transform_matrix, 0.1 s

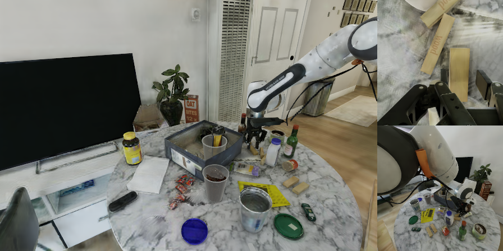R 623 -214 28, -14 13 -98, 59 80 2, 43. Camera 263 606 579, 65 -62 -44, -70 -71 -3
matrix: -0.793 0.593 -0.141 0.623 0.580 0.805 0.128 -0.214 0.190 0.020 -0.982 0.028; gripper: 0.043

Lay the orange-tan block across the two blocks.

matrix: -0.801 0.586 -0.126 0.628 0.578 0.810 0.096 -0.217 0.158 0.004 -0.987 0.019
